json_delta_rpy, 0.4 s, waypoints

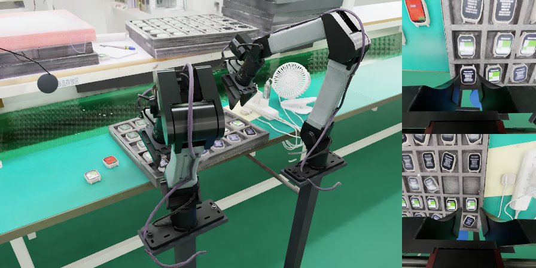R 322 -163 108, 53 8 -84, 9 -100 -4, 46. L 215 185 48, 51 3 -86, 8 -100 2, 39. Camera -495 484 584, 74 -45 -50, -52 -85 0

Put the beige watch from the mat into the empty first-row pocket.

{"right": {"position": {"x": 0.1, "y": -0.1, "z": 0.2}}, "left": {"position": {"x": -4.1, "y": 1.7, "z": -11.2}, "rotation": {"roll": 0.9, "pitch": 3.1, "yaw": -0.1}, "grip": 0.34}}
